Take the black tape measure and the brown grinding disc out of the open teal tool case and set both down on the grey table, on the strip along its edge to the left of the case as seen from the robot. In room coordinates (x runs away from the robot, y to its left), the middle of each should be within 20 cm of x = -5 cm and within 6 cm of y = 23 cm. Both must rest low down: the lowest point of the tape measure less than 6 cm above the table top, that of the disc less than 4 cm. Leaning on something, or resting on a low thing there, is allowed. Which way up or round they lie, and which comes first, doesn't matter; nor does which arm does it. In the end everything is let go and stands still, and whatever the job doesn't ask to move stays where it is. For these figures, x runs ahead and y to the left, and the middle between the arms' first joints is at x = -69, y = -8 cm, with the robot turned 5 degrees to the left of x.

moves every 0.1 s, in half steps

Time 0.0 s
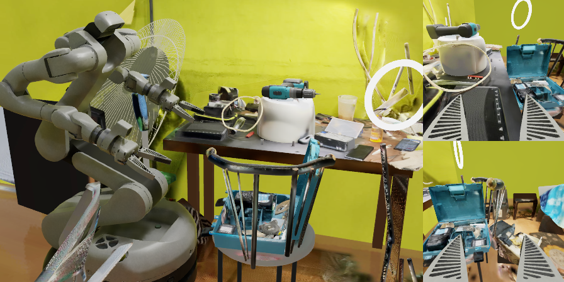C520 R458663625588537469466502406119e314613696 L486656753587540470468499405119e340578799

R529508509506492500492
R557516516513486500492
R573516519516482498500
R551508511510488499500
R551506511507488502493
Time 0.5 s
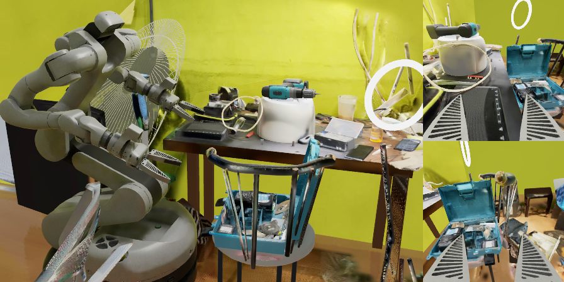C520 R469668628590540482476512404109e321629688 L486656753587540470468499405119e340578799

R562514520510484505493
R574512522510482503500
R553504513506488500500
R552504513504488505495
R561512521504484511495
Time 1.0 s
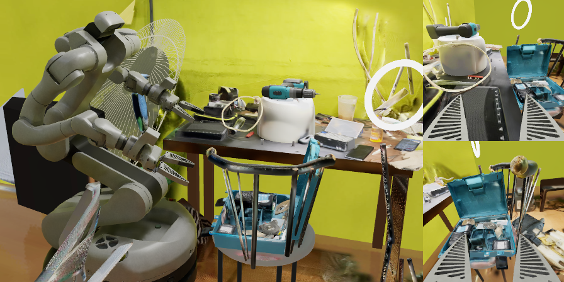C520 R481671633589545495486518403101e335645677 L486656753587540470468499405119e340578799

R571510521504480511500
R552502513502486506500e570540435
R552500513496486508500e578532432
R560510519495484517500
R563504522497482514500
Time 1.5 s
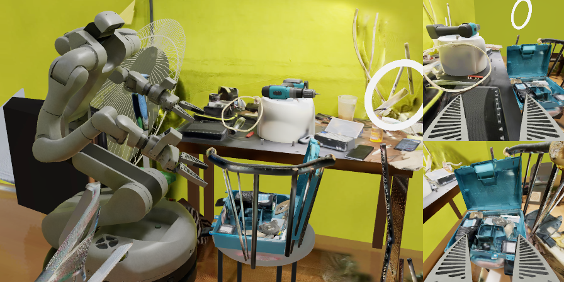C520 R496676639582556510499518402098e360657657 L486656753587540470468499405119e340578799

R567498521491482516500e601494349
R567504527489480523500
R548510508487484522500e587458327
R556514501482484528500e618442330
R569518497477486532500e648428349
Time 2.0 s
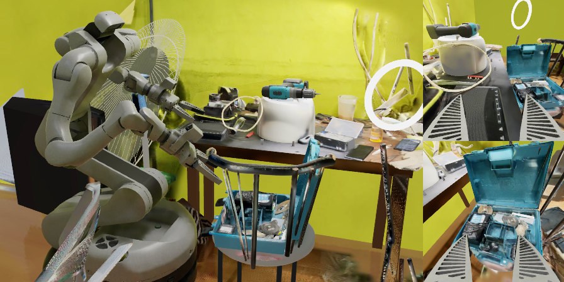C520 R507679649572567519511515402098e380653633 L486656753587540470468499405119e340578799

R567508485479490525500e633432391
R575506471481500519500e623446441
R580508475486506514500
R578514499490506512500
R553506506494504508500
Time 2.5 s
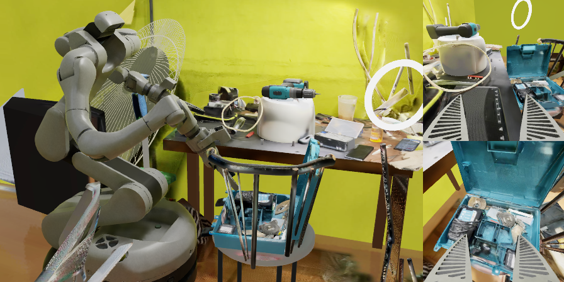C520 R522685647559580510509505401098e407644623 L486656753587540470468499405119e340578799

R548512504498510505500e542476491
R551534501496518506500e537478495
R562534484496524506500
R562536488497528503500
R557542494498530501500
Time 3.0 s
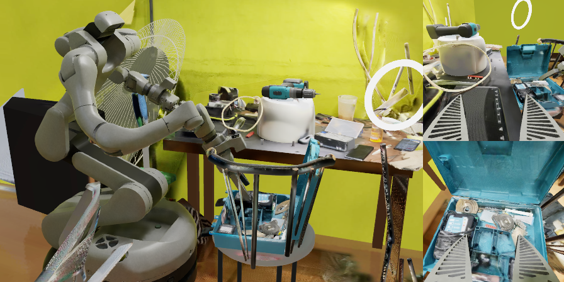C520 R534697649554584498492503400098e417639625 L486656753587540470468499405119e340578799

R544524486497524499500
R547516470497530497500e541422436
R559522458496538495500e555418457
R555496457495528493500
R556488472497522492500
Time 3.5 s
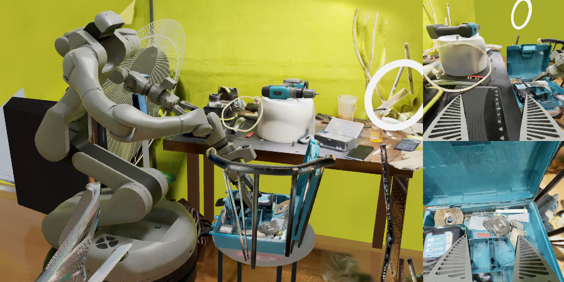C520 R542706644552584484470500405098e426626617 L486656753587540470468499405119e340578799

R538516488499522496500
R535522492499522496500
R528502496501514496500
R520506501501512497500
R516514496500512500500e523492522
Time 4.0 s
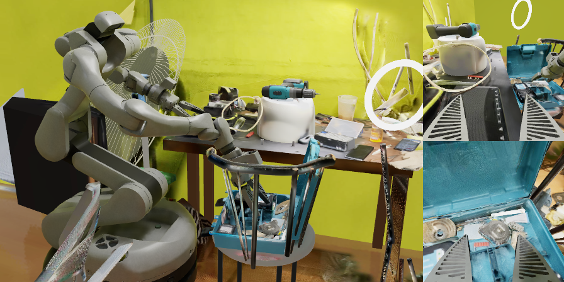C520 R547711643550583477457501410098e432624621 L486656753587540470468499405119e340578799

R518510498500510500500
R519506500499508498500
R511508502499508498500
R508510504500506500500e515490514
R507510502500506500500e517486511
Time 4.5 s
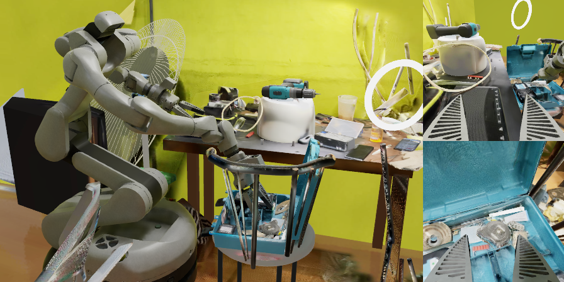C520 R549715642547584472450500413098e435623626 L486656753587540470468499405119e340578799

R516498498499506498500
R515500501501506497500
R509502501
R503502503
R499502504e507490502
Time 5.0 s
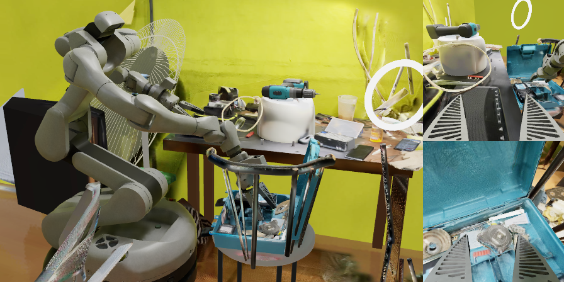C520 R552715641548583470447500415098e437622628 L486656753587540470468499405119e340578799

R499502504e506490500
R507494502
R506496504
R503498503
hold
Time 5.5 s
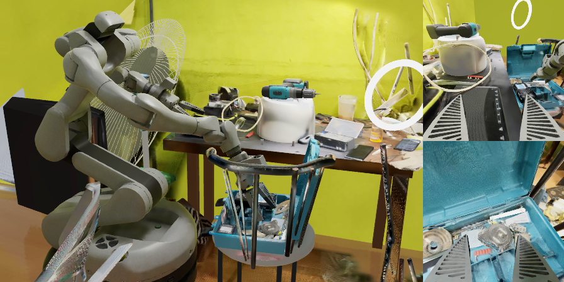C520 R552715642547583471447501415098e438621628 L486656753587540470468499405119e340578799

hold
hold
hold
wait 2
R501504497501500502487
R502508495503500501487
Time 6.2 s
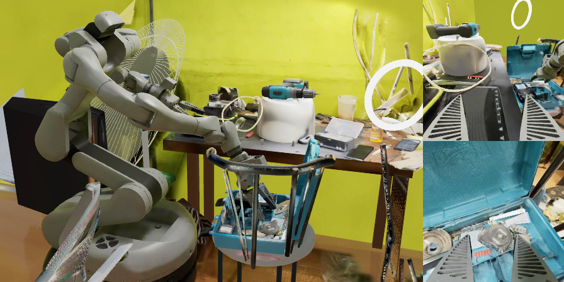C520 R552715641547583471447501416090e438621628 L486656753587540470468499405119e340578799

R502510495504498501495
R501510496
R499512492503500501500e506486494
R500512494505500502500e508482493
R514498491
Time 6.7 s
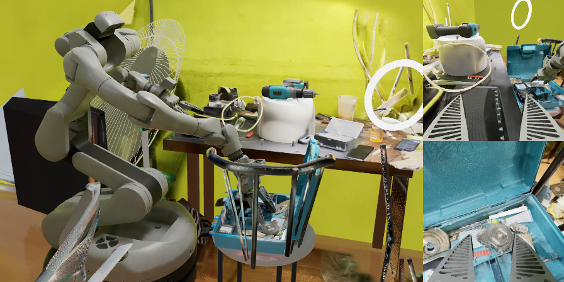C520 R552718640547585475447504415084e439619627 L486656753587540470468499405119e340578799

R510502492502498499500
R501510497503496501500
R501512496504498501500
R501512491
R499512492503500503500e505490496
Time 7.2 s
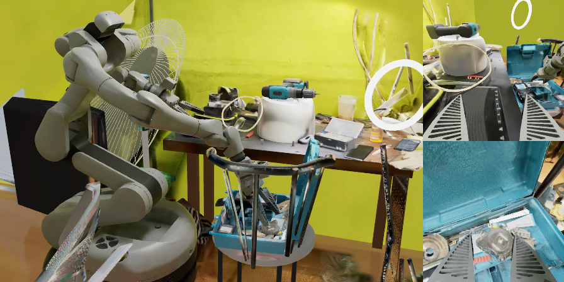C520 R555720638548585477448507415084e439619627 L486656753587540470468499405119e340578799

R497516497e506490498
R508504497502498499500
R506506498
R501512496503498501500
R497514499
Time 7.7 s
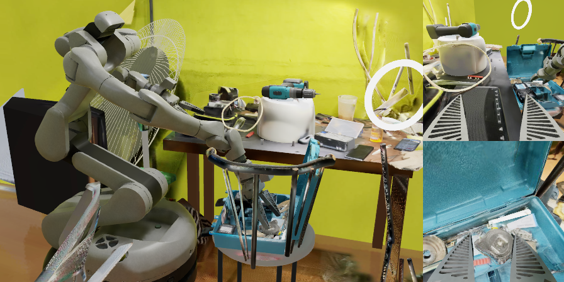C520 R556721637548585480448509415084e440618628 L486656753587540470468499405119e340578799

R496516499
R494518502
R493520505
R493518505
R493516505
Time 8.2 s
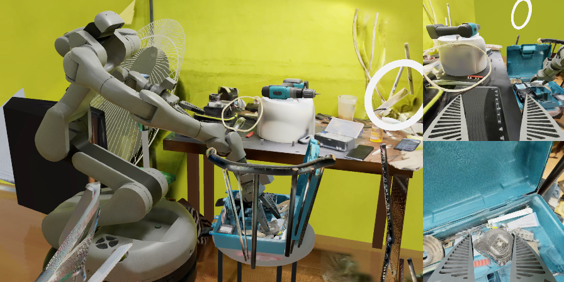C520 R557724637548585480448509415084e440619629 L486656753587540470468499405119e340578799

R494516502
R494516502
R492516503
R492516503
R494516502
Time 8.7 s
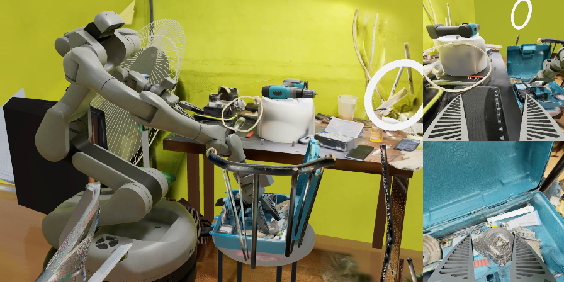C520 R557726637548586480448509415084e440620631 L486656753587540470468499405119e340578799

R494512502
R492508503
R494508502
R494506500
R494506500
R496504501
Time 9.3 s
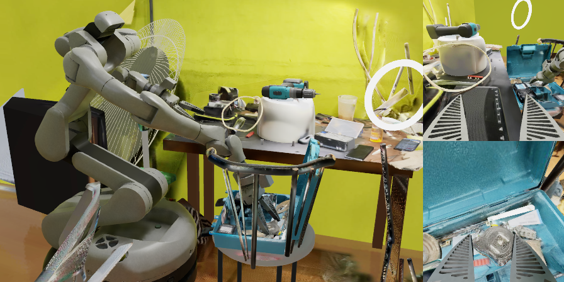C520 R556727638548586480449509415084e440620631 L486656753587540470468499405119e340578799

R497504499
hold
hold
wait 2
R500500500502500499495
R500500500502500499495
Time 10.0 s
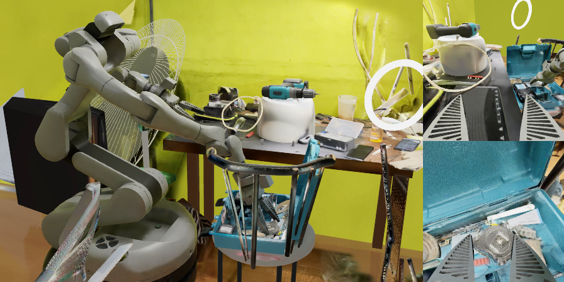C520 R556727637547586480449509415080e440621631 L486656753587540470468499405119e340578799

R499500498500500500490
R501500502500500500490
R501500502500500500490
R500500500500500500490
R500500500500500500495
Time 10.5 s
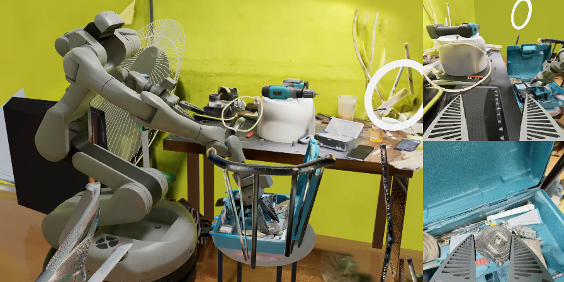C520 R556728637548586480449509415074e440621631 L486656753587540470468499405119e340578799

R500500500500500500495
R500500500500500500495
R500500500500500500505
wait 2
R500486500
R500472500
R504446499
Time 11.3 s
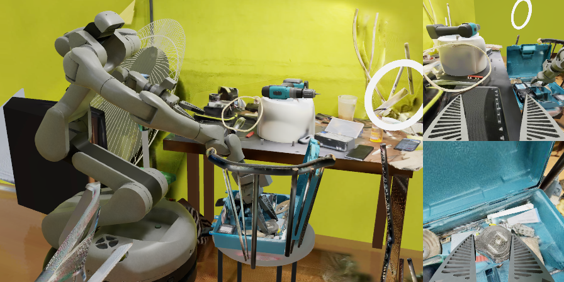C520 R555726638547586481450508414074e440620630 L486656753587540470468499405119e340578799

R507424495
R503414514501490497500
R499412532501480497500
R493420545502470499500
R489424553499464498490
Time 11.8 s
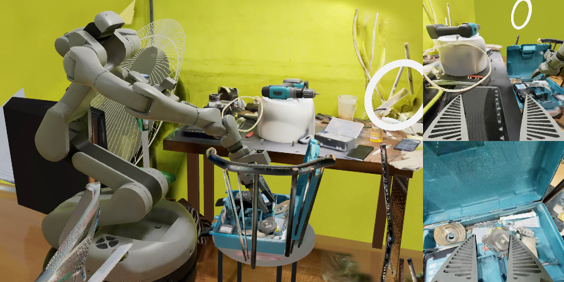C520 R553707647549586490464509407065e439610618 L486656753587540470468499405119e340578799

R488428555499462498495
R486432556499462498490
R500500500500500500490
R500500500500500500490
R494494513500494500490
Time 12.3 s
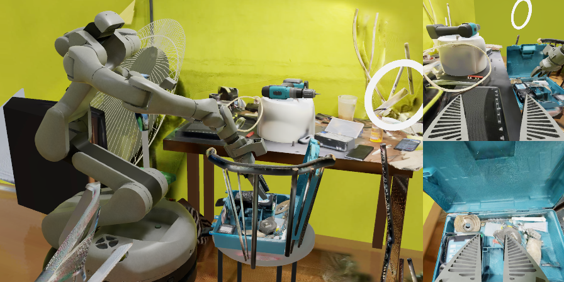C520 R550700654551586498480509403045e438604614 L486656753587540470468499405119e340578799

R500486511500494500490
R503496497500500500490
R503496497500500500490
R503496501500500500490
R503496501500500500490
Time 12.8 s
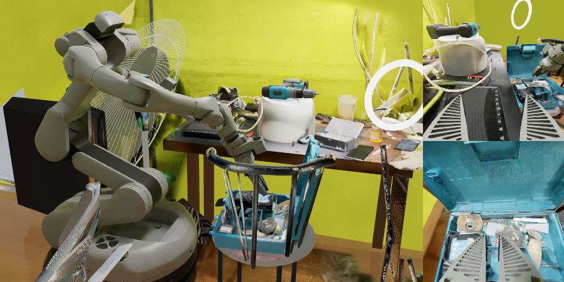C520 R550699655551586498481509402023e438603613 L486656753587540470468499405119e340578799

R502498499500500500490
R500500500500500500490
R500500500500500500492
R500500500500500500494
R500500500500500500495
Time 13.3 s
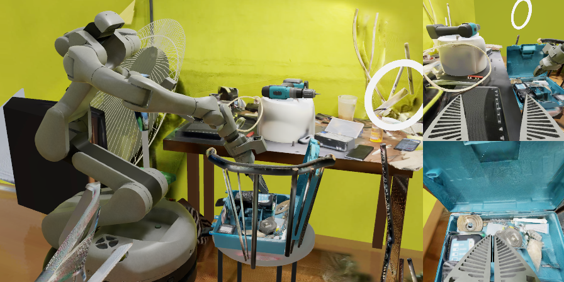C520 R551699655551586498481509402001e438603613 L486656753587540470468499405119e340578799

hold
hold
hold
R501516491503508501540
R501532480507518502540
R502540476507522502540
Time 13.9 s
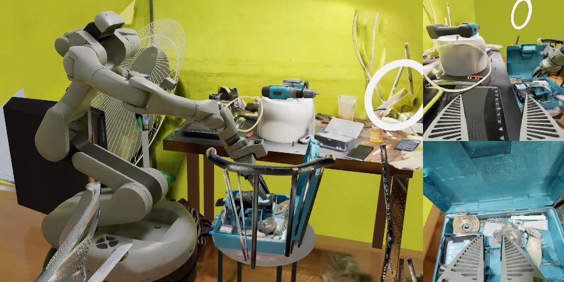C520 R551703652550587497474511404040e438605614 L486656753587540470468499405119e340578799

R504540475507522502540
R505540479508522504540
R503542478508524504532
R502526489503514501516
R500524489503512501506
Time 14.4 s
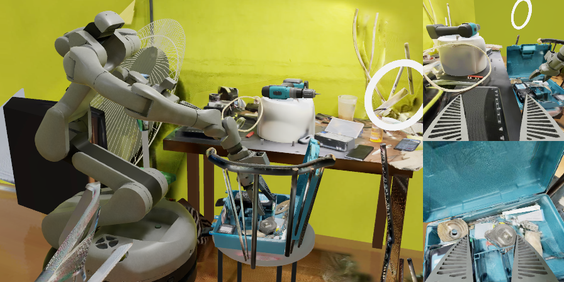C520 R551711647547588493459515410092e438611618 L486656753587540470468499405119e340578799

R503524486505514502500
R503524484505514502500
R502514493503508501500
R503512497502508499500
R502512495504508499500e504498505
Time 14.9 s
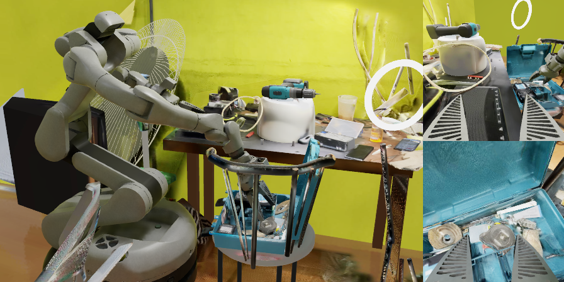C520 R551716645545589492451516414093e438613620 L486656753587540470468499405119e340578799

R500514494503508501500e503496503
R507504491502506499500
R508504493502506499500
R504508492502506499500
R502510495502506499500
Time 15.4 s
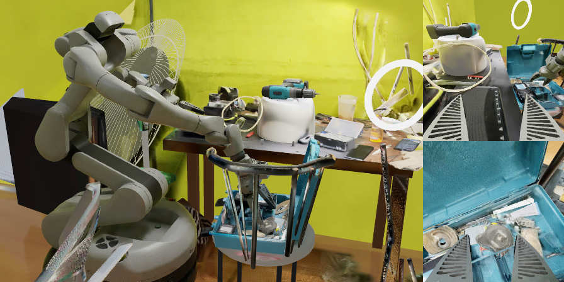C520 R552718642544589491447517417093e439613621 L486656753587540470468499405119e340578799

R501508497
hold
hold
hold
hold
hold
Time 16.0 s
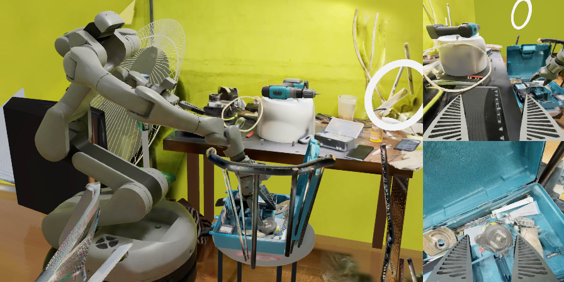C520 R552719642544589491446518418093e439614622 L486656753587540470468499405119e340578799

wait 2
R502504499501500502495
R502508499499498503495
R499512503499494503495
R497512503499494503500
R495514498497496503500
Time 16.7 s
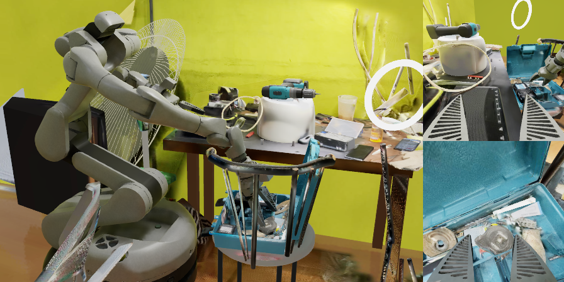C520 R553720642543590492447518417086e440614624 L486656753587540470468499405119e340578799

R497514499497496503500
R496516499497494503500
R496512499499494503500
R497512499
R497514497
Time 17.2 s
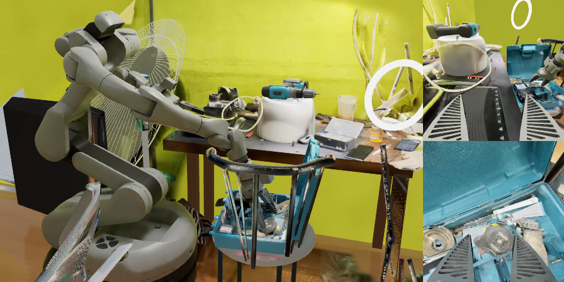C520 R554722642542590492449517416086e441615626 L486656753587540470468499405119e340578799

R497516497
R495512498
R496512499
R497514499
R497516499
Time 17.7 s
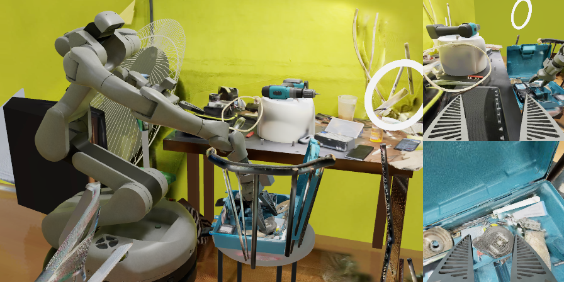C520 R554725642542590492449517416086e441616629 L486656753587540470468499405119e340578799

R495512498
R495512498
R497512497
R497514499
R497514499
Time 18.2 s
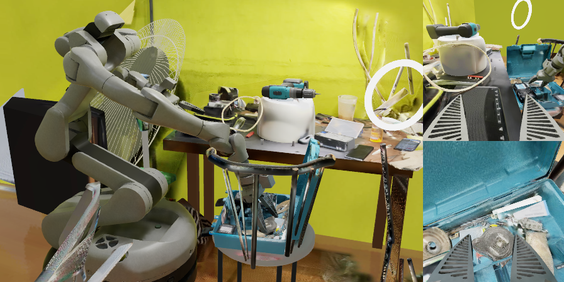C520 R555727642543590492449517416086e442617631 L486656753587540470468499405119e340578799

R497514499
R497514499
R497512499
R495508498
R493504498
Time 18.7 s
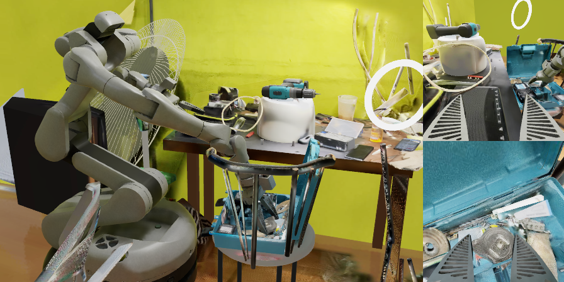C520 R555728642542590493449517416086e442618633 L486656753587540470468499405119e340578799

R493504498
R496504495
R495504493
R496502499
hold
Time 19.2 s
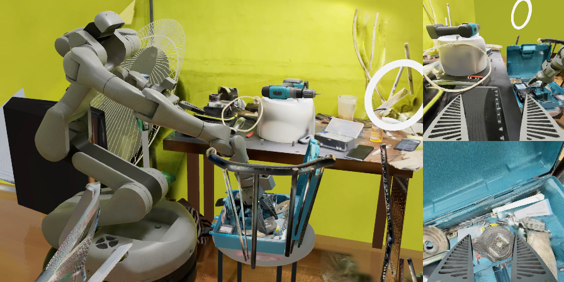C520 R555729642542590492449517415086e442618633 L486656753587540470468499405119e340578799

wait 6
R500502500
R498504501
R498504501500500500495
R499502503500500500495
R501502502500500500490
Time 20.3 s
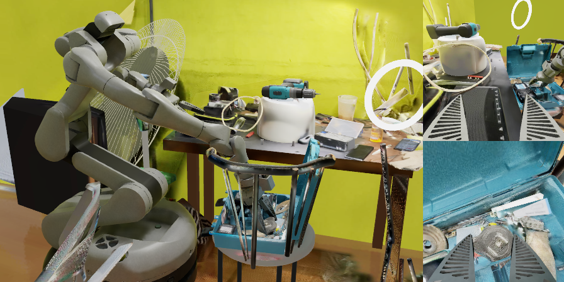C520 R554729642542591492449516415081e442618633 L486656753587540470468499405119e340578799

R500502500500500500490
R500500500500500500490
R501500502500500500495
R501502502500500500495
R501500502500500500495
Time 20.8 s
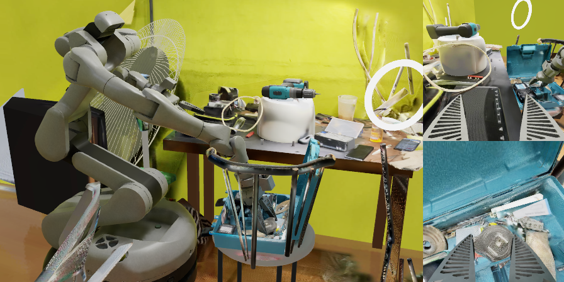C520 R554729642542590492449516415079e442618633 L486656753587540470468499405119e340578799

R499500503500500500505
hold
hold
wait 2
R502494499
R504488499
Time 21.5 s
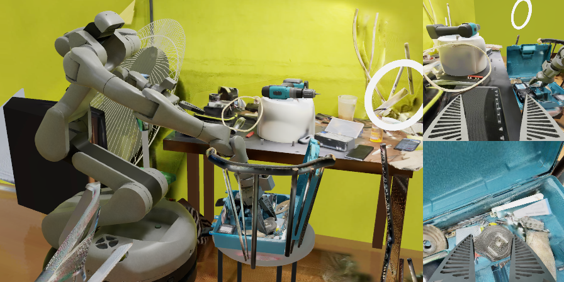C520 R554729642542591492450515415079e442618633 L486656753587540470468499405119e340578799

R503484497
R508480497
R508478497
R508476499
R508482499
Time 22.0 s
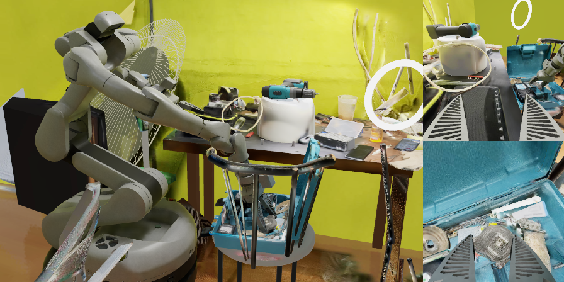C520 R554726641541591491450515415079e442617631 L486656753587540470468499405119e340578799

R508488499
R506492500
R506492500
R507492502
R506492504
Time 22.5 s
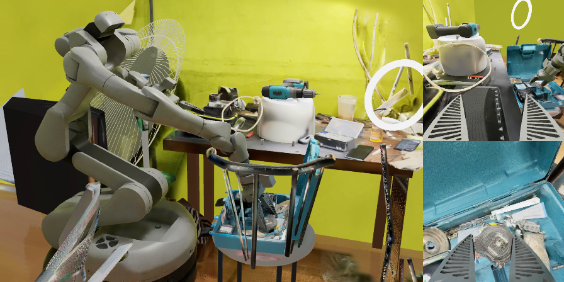C520 R555726641541591491449515415079e442616631 L486656753587540470468499405119e340578799

R505494502
R503496501
hold
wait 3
R500478500
R499458498
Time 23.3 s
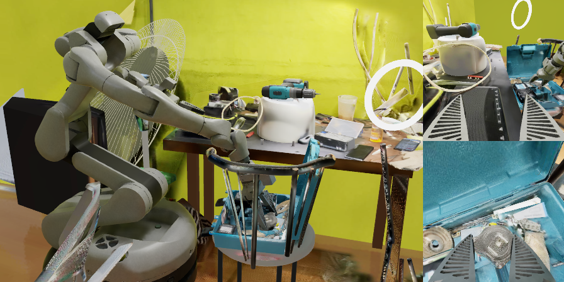C520 R554724642541591492450515415079e443616630 L486656753587540470468499405119e340578799

R504442499499498498500
R503436501499494498500
R497434520499482496500
R489436536496470495500
R485442541494464496500
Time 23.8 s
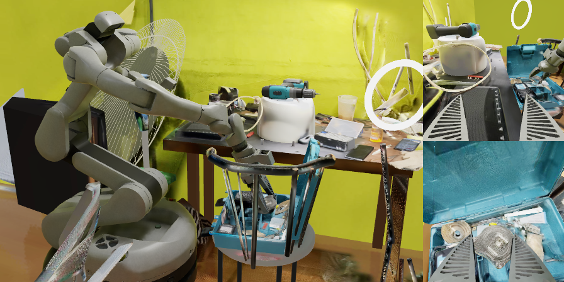C520 R553707649544590498464515408079e441606619 L486656753587540470468499405119e340578799

R483446542494464496500
R484446544494464496500
R484446544494464496500e492476477
R484446544494462496500e493478481
R483450547496464495500
